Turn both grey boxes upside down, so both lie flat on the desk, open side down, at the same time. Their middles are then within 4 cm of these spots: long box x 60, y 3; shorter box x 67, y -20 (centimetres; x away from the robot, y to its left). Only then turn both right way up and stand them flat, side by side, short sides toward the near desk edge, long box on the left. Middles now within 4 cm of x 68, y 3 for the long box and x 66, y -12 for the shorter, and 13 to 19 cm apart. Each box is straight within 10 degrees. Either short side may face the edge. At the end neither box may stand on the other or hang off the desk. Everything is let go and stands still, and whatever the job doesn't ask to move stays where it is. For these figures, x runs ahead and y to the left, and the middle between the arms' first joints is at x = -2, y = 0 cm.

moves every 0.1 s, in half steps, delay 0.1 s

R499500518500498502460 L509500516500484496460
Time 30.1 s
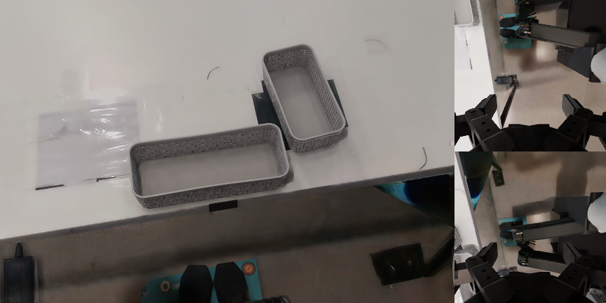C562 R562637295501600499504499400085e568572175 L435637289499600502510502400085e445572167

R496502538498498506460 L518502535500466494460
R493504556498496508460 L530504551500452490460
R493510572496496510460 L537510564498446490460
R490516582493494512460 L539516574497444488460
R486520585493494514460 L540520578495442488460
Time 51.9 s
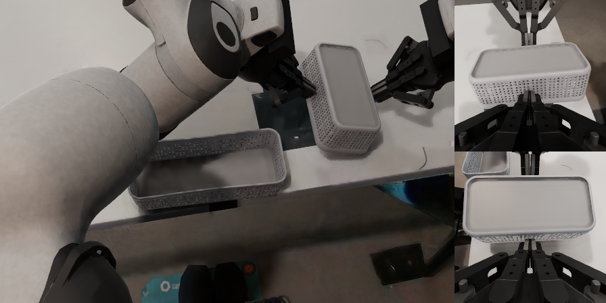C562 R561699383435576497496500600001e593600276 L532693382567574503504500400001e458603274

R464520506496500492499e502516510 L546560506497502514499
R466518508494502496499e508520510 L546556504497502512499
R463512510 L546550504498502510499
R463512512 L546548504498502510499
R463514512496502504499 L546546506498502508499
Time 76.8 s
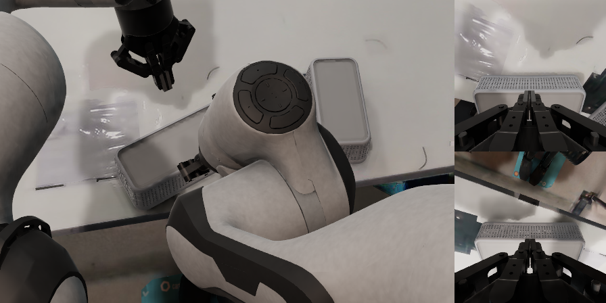C562 R497685347483594529414500449001e554569242 L477685380512597479586500551001e448604277

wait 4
L498496500
R500528504500496500499 L496526502500496502499
R500556508500494500499 L496554504500492502499
R500586510500494500499 L500584502500492502499
R499606512500494500499 L506602502502494500499
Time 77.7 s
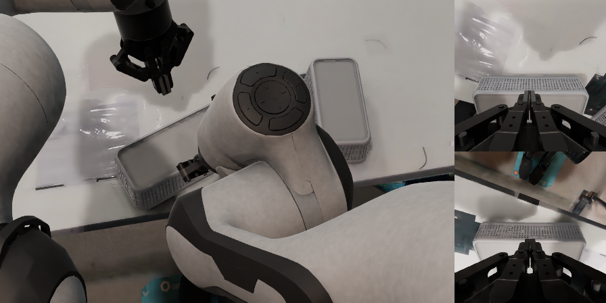C562 R496688347483594529414500449001e553570244 L476688380513597479586500552001e448604277

R502586510 L510584502
R499570512 L516572501
R495552516 L516558499
R489530522 L518542497
R487518525 L520530493
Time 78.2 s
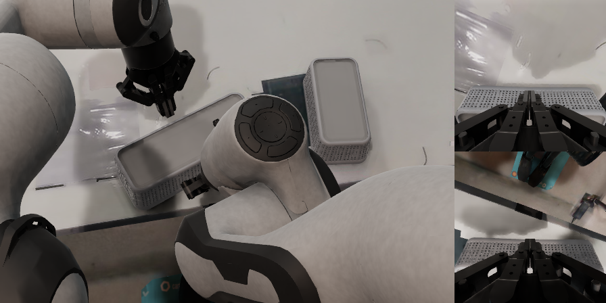C562 R496703349482594529415500448001e550575253 L476701378513597479585500553001e448606277

R485510525 L520520491
R487504525 L521510489500498502499
R487502525502500502499 L521502483498498502499
R487502525504500502499 L521498481496498500499
R485502529506500502499 L525498473492498500499
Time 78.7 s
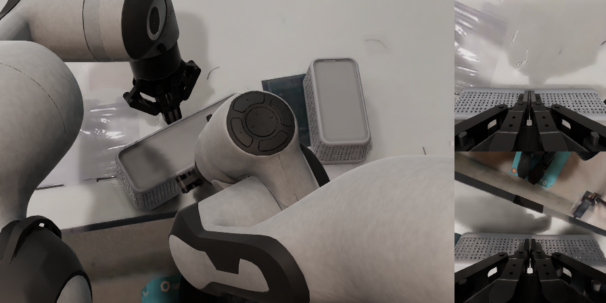C562 R494704352481594529415500447001e549577256 L478704376513597479585500553001e449605277

R482502533506500504499 L532500465490498498499
R482496533506500504499 L532498467490498498499
R482490533506500504499 L534494468490498498499
R482476533508498504499 L534484466488498497499
R482462531510496506499 L532474465488496497499
R484440531514490509499 L530454463484490493499
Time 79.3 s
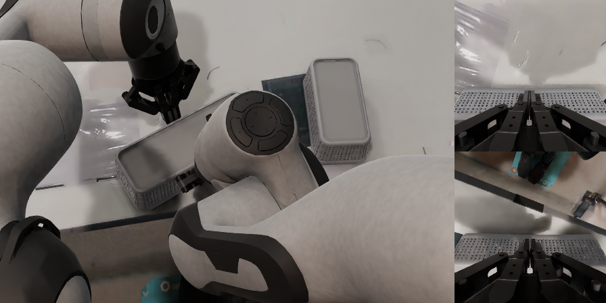C562 R494704352482594529415500447001e549577256 L478704376514597479585499553001e448605277

R488416531516484511499 L528438461480484491499
R493398530517470515499 L526426455475470487499
R497384526521460517499 L526420449473460485499
R501384524521452515499 L529428445473454483499
R501390520519450515499 L533438441475450483499
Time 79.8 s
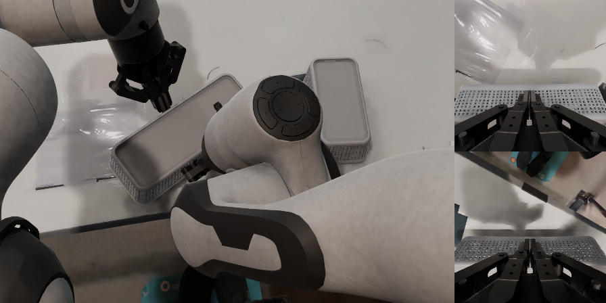C562 R494697354472591530424499435001e555576255 L475692376522595478576498565001e446600274

R497404514517448513499 L535452438477450483499
R494416510513446513499 L533460434479448483499
R486422509511444513499 L533464434481448483499
R479426511511444515499 L531464437485448483499
R473428511511444519499 L531464441487448481499
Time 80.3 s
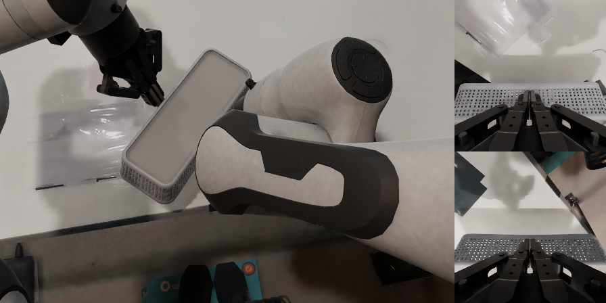C562 R499686357458587525449501414001e566573253 L474682371538590481550497586001e442592268

R469432511509444520499 L533464443489448479499
R466436508511446527499 L533462445491452474499
R462442506512448533499 L532460449493456470499
R458450502520454539499 L532464455502466464499
R456456500526458541499 L534466462512474461499
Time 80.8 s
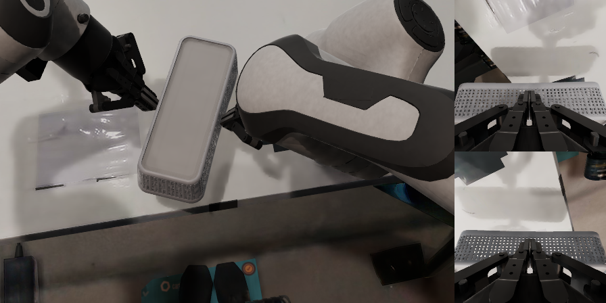C562 R502677359445582517478505403001e572573252 L473676365556583493520494598001e439581258

R454468496520470535499 L537476470511486471499
R456476492511480525499 L539486474509496482499
R456482490503488518499 L541490482502502492499
R456482490501492514499 L543490490502506494499
R458478490501494512499 L544490494502508494499
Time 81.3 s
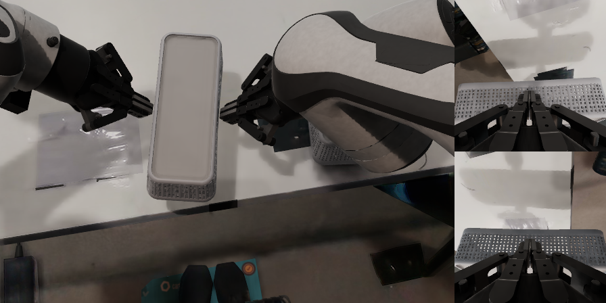C562 R501675360434574516490513401001e580575254 L472673362566575504507488599001e437576250

R458478490501494512499 L544492496500508494499
R458478490499496512499 L544492496500508494499
R460478492499496512499 L546492496500508494499
R460478492499496512499 L546492494500508494499
R460474490513488521499 L546488492513506485499
R460468490525482529499 L547482488523502473499
R460468490534476536499 L545480480532502465499
R461474484538474538499 L545482474536504466499
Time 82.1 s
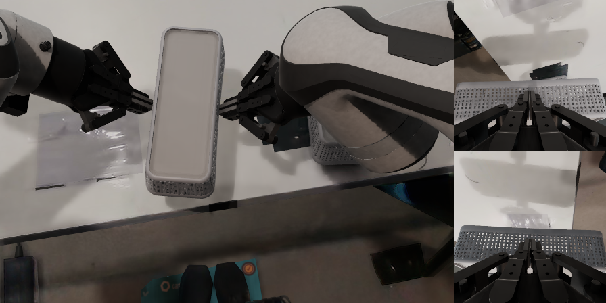C562 R501672361430569519494520402001e582576254 L472672363571570511505480598001e437575249

R461480482540472540499 L543480474540506468499
R461480482542472540499 L543478476541508470499
R461478484542472540499 L545478480543510472499
R461476484544472540499 L543478482545512474499
R463474484544474538499 L545476484547516474499
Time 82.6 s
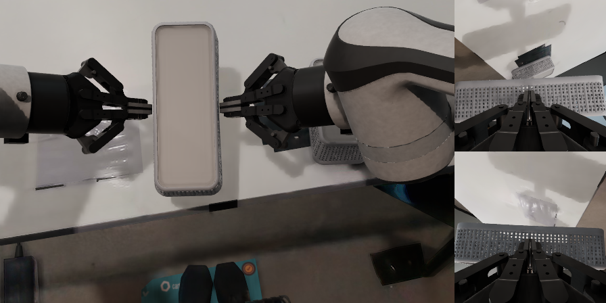C562 R501672361417552522504544410001e598584258 L472671360582550528497456590001e435573245

R463472482546474538499 L545474486547518476499
R463470480546474536499 L543472488549520478499
R465468480548474534499 L542474492551520478499
R467466482551474530499 L544476496553520480499
R467462484553472529499 L544482500553520482499
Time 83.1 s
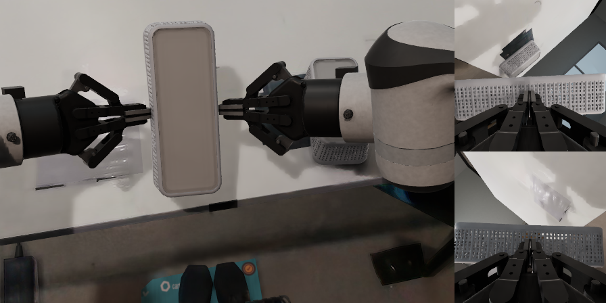C562 R501672361408533521507567426001e613599263 L472669357588532536496431573001e433573245

R469460484555472529499 L542486504553520484499
R469460482555472527499 L542486508555520487499
R471462481555474527499 L542488510555520489499
R471464481555474525499 L541488512555518489499
R473466481557474523499 L541488514557520491499
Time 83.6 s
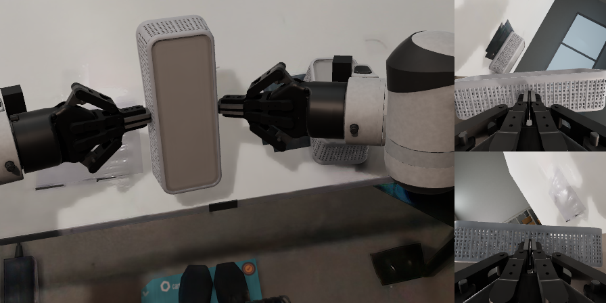C562 R500671362403519518508587452001e621613265 L472668356591518537498412547001e430575247

R473466481557474523499 L541488514557520491499
R473468481557474521499 L541488518556522493499
R473470481557476521499 L539488522556522493499
R475472483557476519499e511574515 L539490524558524495499
R475476483557476519499 L539490524558526497499
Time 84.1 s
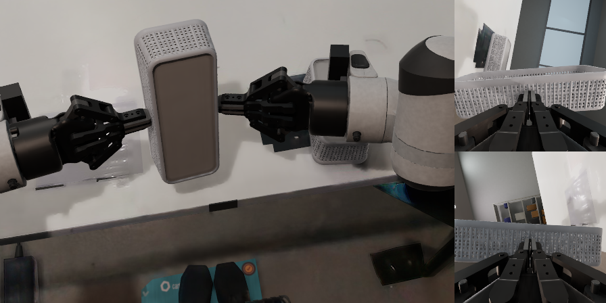C562 R500670362401507510506598483001e625624267 L473668355593507535501401516001e427577250

R473478485557476517499 L539492524558528497499
R471480485557478517499 L537492522556530501499
R469482486557478515499 L535494522556530501499
R469484486559478513499 L535494520558530503499
R469486488560478511499 L537494520558532505499
